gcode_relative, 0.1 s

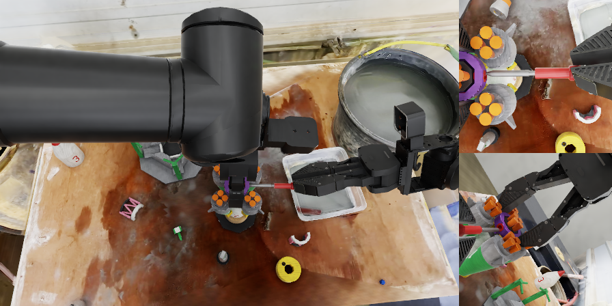R 350 -157 205, -4 97 -24, 86 -9 -51, 14. L 355 -32 202, 0 1 -100, -99 10 0, 48. Camera 155 -5 761, 44 -3 -90, -7 -100 0

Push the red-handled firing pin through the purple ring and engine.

T1 G91 G1 X-0.3 Y-2.7 Z0.0 A0.0 B0.0 C0.0 S0.0
T2 G91 G1 X0.0 Y0.0 Z0.0 A0.0 B0.0 C0.0 S4.3
